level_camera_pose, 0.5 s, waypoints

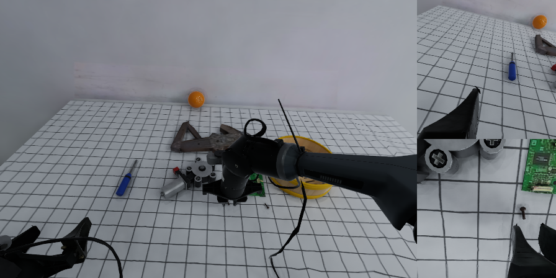R 75 475 269, 3 99 11, 100 -3 3, 21. L -276 389 153, -3 35 94, 98 -18 10, 100. Camera 512, 3 68 74, 100 -4 0
R519619317503599511600497503021 L431597288497535594598482510100

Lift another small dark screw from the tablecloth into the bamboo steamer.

R518626320501599512600499503022
